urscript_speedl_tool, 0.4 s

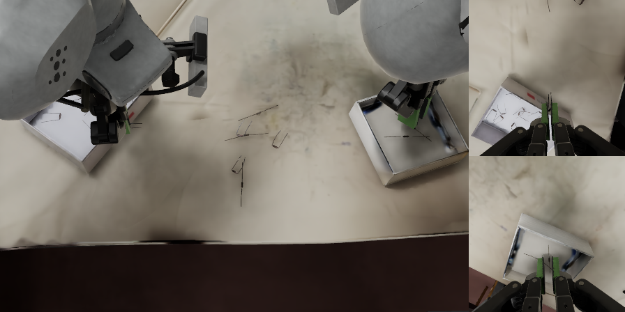R 199 645 320, 6 98 -17, 71 8 70, 12. L -145 632 301, 0 100 -5, 5 -5 -100, 6. Camera 689, -2 93 38, 100 2 0

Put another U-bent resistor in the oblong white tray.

speedl(in_tool([0.000, 0.000, 0.000, 0.00, 0.00, 0.00]), a=5) # right
rq_move(220) # right
speedl(in_tool([-0.097, -0.052, 0.006, -0.08, -0.03, 0.00]), a=5) # left
rq_move(255) # left
